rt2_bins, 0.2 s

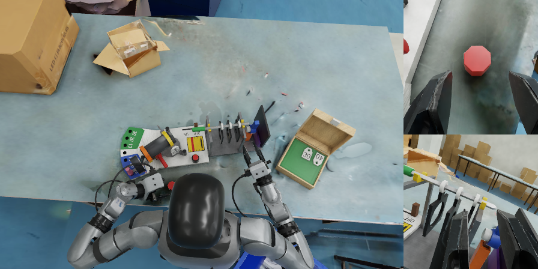R 275 -141 178, 90 43 9, 38 -86 35, 26. L 142 140 47, 30 -65 -70, -90 -43 1, 52. Camera -30 9 983, 38 1 -92, 8 -100 2

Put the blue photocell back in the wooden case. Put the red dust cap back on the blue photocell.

0 133 109 111 158 147 106 175 128 128 128 128 128 128 92
